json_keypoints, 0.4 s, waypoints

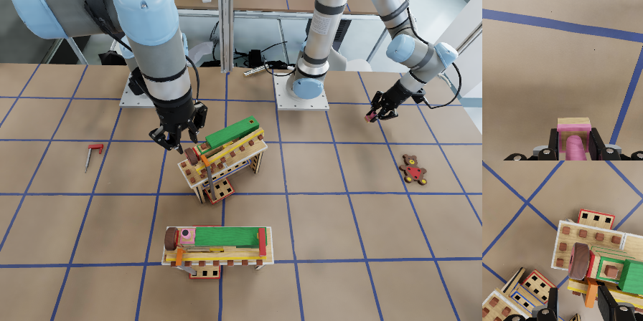R 554 -86 342, 3 1 -100, -70 71 -1, 41. L 230 630 83, 4 -26 -97, 99 16 0, 31. Camera 869 24 809, -50 5 -87, 2 100 4
{"right": {"points": [550.9, -86.7, 461.6, 575.1, -107.3, 342.0, 532.7, -63.9, 341.3]}, "left": {"points": [225.7, 660.8, 199.0, 255.5, 633.7, 83.1, 205.3, 625.8, 83.2]}}

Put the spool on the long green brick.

{"right": {"points": [525.6, -179.1, 413.5, 556.4, -185.4, 293.7, 497.8, -167.2, 293.4]}, "left": {"points": [257.6, 583.9, 339.7, 272.5, 555.4, 223.6, 252.6, 552.1, 223.6]}}
